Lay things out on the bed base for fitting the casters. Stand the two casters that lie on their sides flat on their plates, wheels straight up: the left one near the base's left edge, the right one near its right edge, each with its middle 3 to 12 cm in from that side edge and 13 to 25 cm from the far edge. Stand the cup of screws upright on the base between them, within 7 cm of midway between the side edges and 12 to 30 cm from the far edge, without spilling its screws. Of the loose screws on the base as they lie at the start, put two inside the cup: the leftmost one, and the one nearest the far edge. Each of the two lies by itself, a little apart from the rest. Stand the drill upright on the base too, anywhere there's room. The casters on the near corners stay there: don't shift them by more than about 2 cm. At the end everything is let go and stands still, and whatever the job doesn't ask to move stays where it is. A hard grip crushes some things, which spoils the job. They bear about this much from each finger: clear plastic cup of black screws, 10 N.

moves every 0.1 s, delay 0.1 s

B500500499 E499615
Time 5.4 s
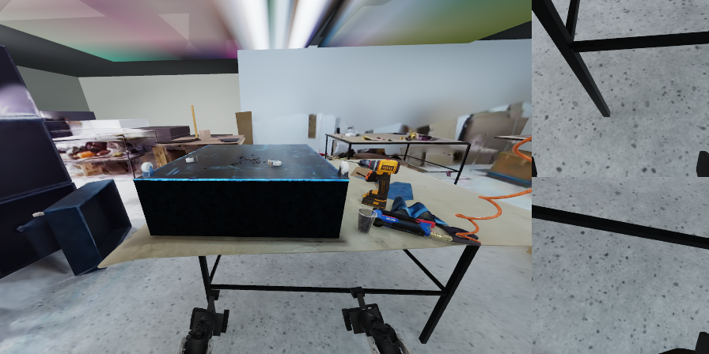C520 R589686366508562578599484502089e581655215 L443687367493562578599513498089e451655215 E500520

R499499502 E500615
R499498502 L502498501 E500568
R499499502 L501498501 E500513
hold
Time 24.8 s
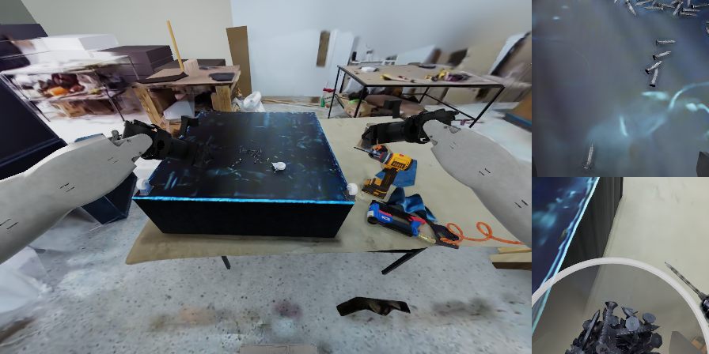C544 R599583398484558580598500519061e654591265 L445586371529570566591500459089e365570251 E500543

B519502500
B519502500
B519502500
B519503500
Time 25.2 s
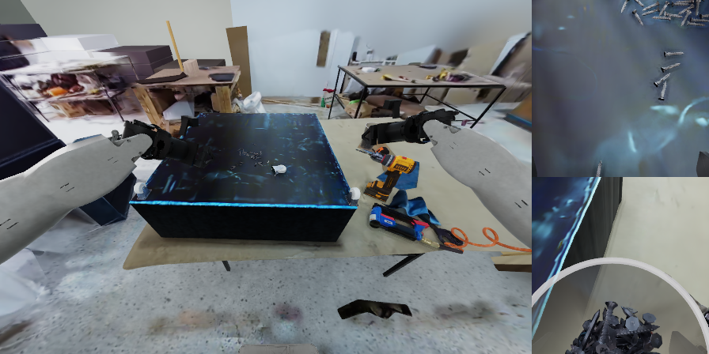C544 R598585398484558580598500520061e654594265 L444589370529570566592500460089e365573250 E500543

B519503500
B520503500
B520503500
B520503500
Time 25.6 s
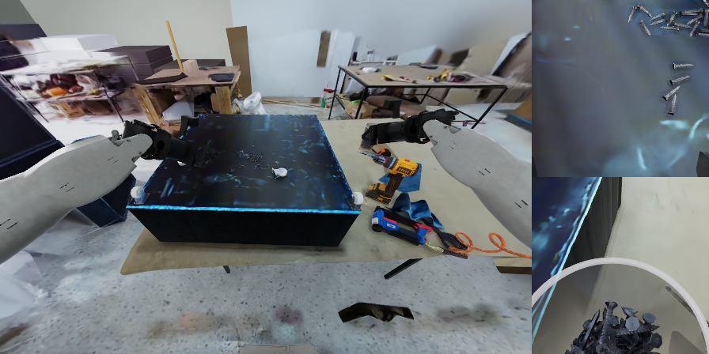C544 R598584391484558580598500519061e654593258 L445588364529570566591500459089e365571244 E500543

B520503500
B519503500
B519503500
B519503500
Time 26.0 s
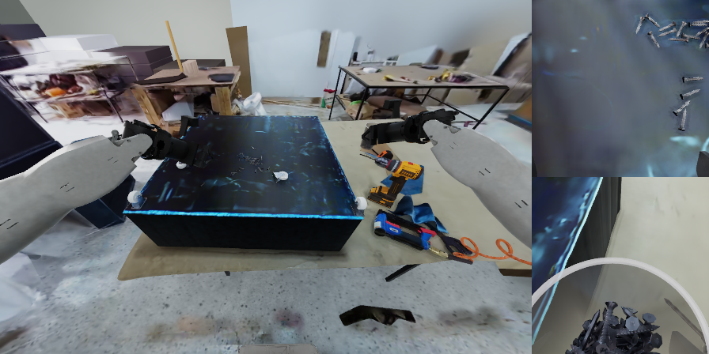C544 R598584393485558580598500518061e652592260 L443587368530570565591500458089e362571249 E500543

B519502500
B519502500
B519502500
B519503500
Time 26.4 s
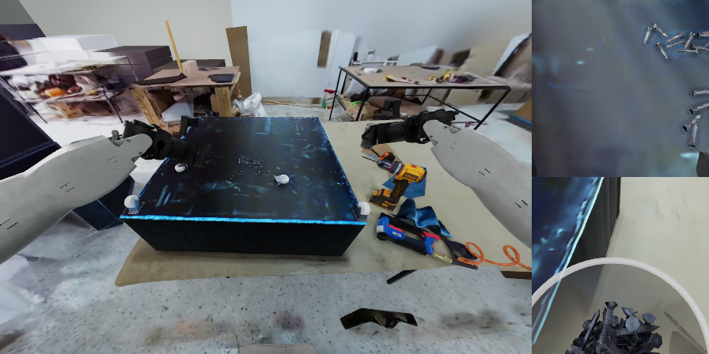C544 R599581394484558580598500520061e655589262 L446584367529570566592500460089e366568246 E500543

B520503500
B520503500
B520503500
B519503500
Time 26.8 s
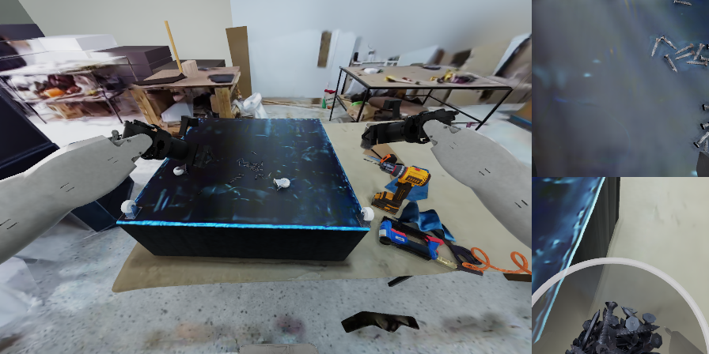C544 R599586392486558580598500518061e653595259 L445590368530570565591500458089e363573249 E500543

B519503500
B519503500
B514502500
B510502500
